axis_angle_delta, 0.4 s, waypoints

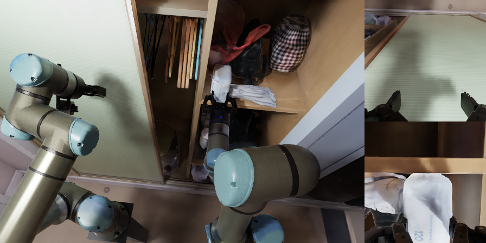R 499 -110 845, 100 0 1, 0 100 0, 56. L 365 366 931, 48 0 -88, -2 100 0, 88. Camera -97 2 1578, 51 3 -86, 10 -99 2

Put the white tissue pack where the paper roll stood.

right position: 0.4 -0.1 -0.3; rotation: 0.87 0.46 -0.19 0.1; gripper: 1.6
